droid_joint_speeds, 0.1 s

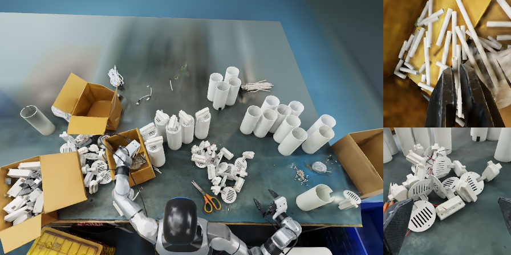R joints 29 -53 -76 -2 43 40 84, 167 -357 181, 84 46 -29, 46 -88 -6, 82. L joints -98 64 -100 46 -50 37 -48, 402 320 62, 44 3 -90, -56 -77 -30, 5. Camera -82 -12 1123, 54 -1 -84, 2 -100 3

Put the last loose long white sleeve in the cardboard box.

[0.00, 0.00, 0.00, 0.00, 0.00, 0.00, 0.00, 0.00, 0.00, -0.02, -0.02, 0.05, 0.03, -0.03, -0.05, 0.73]
